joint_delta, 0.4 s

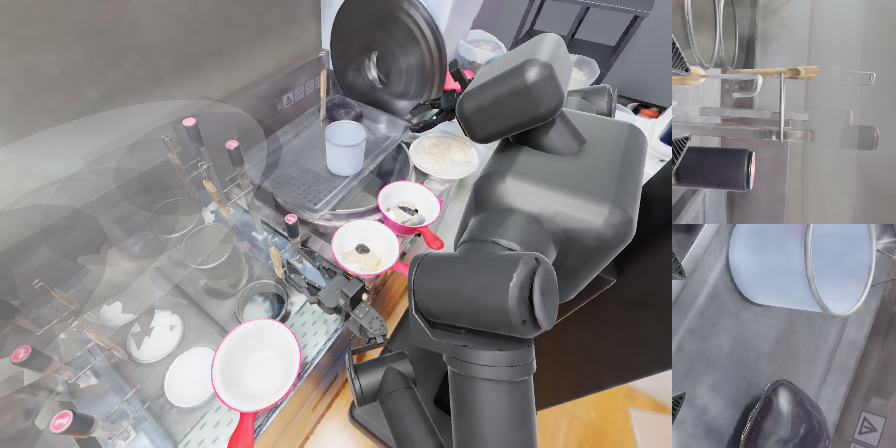R joints 24 -25 -49 -139 -6 53 64, 382 -425 381, 76 32 -56, 47 -87 13, 70. L joints 37 39 -22 -121 11 -28 31, 354 192 335, 99 -12 11, -12 -99 4, 38. Camera 35 453 951, 38 -51 -77, -80 -60 0

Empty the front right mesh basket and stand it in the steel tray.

R500500500500500500500501 L419411503576488545499501
